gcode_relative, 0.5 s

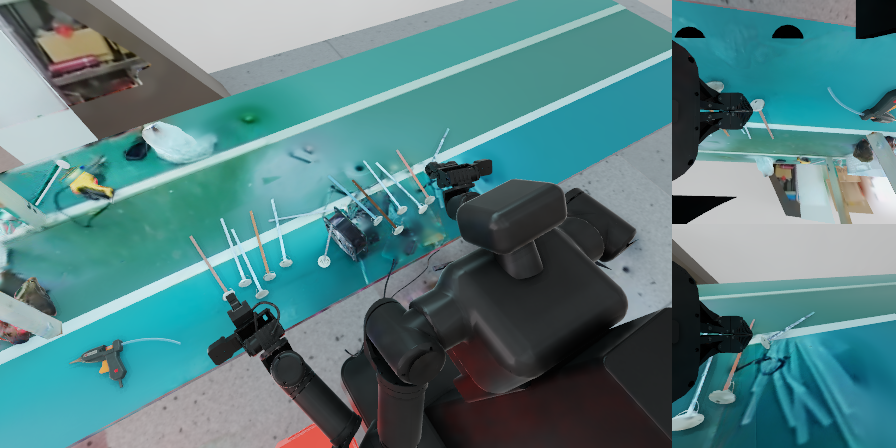R 500 -300 81, 71 -23 -67, -65 16 -74, 0. L 382 505 77, 76 13 -63, 63 7 77, 0. Camera -60 403 1057, 45 -25 -85, -48 -88 0

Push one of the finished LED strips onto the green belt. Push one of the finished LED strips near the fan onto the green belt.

T1 G91 G1 X2.1 Y3.3 Z-1.7 A1.7 B-0.8 C-3.2 S0.0
T2 G91 G1 X3.6 Y2.1 Z-0.5 A-2.1 B2.4 C1.2 S0.0
